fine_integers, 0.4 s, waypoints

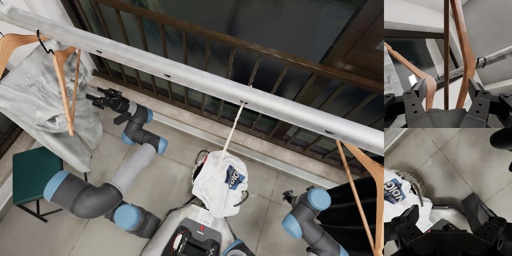R 331 -352 758, 1 -1 -100, -65 -76 0, 85. L 362 593 1100, -31 54 79, 39 -69 62, 60. Camera 17 11 1942, 39 17 -91, 40 -92 0
33141,-35151,75775,29460,-10794,164,8491,36229,59277,109975,2331,-8637,-25013,6000

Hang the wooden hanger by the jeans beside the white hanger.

33139,-35151,75771,29460,-10794,163,8492,34310,62403,114420,2340,-8613,-25024,4058
